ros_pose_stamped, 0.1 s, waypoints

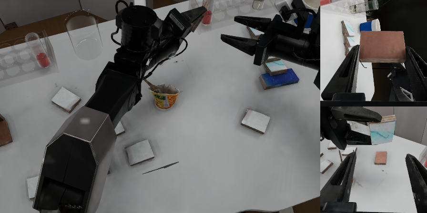R 449 -211 188, 73 66 -17, 63 -75 -19, 62. L 502 -145 180, 44 -88 -20, -10 -27 96, 56. Camera 78 73 741, 42 -14 -90, -32 -95 0
right_pose: {position: {x: 0.4492, y: -0.2111, z: 0.1883}, orientation: {x: -0.738, y: -0.205, z: -0.575, w: 0.286}}
right_gripper: {position: 0.0617}
left_pose: {position: {x: 0.5023, y: -0.1453, z: 0.1798}, orientation: {x: 0.770, y: 0.095, z: 0.210, w: 0.595}}
left_gripper: {position: 0.0558}

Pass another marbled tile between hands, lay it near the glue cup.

right_pose: {position: {x: 0.4531, y: -0.2286, z: 0.1842}, orientation: {x: -0.752, y: -0.198, z: -0.567, w: 0.272}}
right_gripper: {position: 0.0632}
left_pose: {position: {x: 0.5038, y: -0.1528, z: 0.1649}, orientation: {x: 0.776, y: 0.083, z: 0.234, w: 0.580}}
left_gripper: {position: 0.0145}
